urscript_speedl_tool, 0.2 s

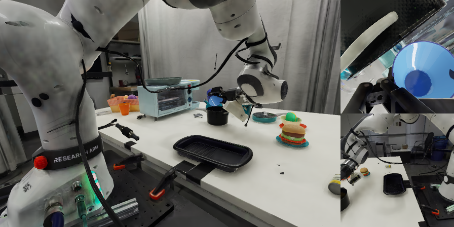R 222 155 880, -51 18 84, -74 -59 -32, 75. Camera 289, -2 25 97, 100 6 0

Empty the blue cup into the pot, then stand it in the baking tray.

speedl(in_tool([0.000, 0.002, 0.002, -0.01, 0.02, 0.01]), a=5)
rq_move(153)
